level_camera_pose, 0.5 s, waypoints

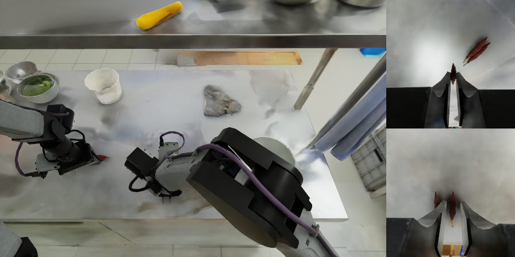R -80 682 247, 1 90 44, 100 -1 0, 20. L -332 646 325, -1 100 9, -42 -9 90, 8. Camera 700, -1 82 58, 100 1 0
R480671312501590544600499500020 L417662331499600509458491590008

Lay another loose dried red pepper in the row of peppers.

R478658315502590545600498499021 L418658331499600509460491591006
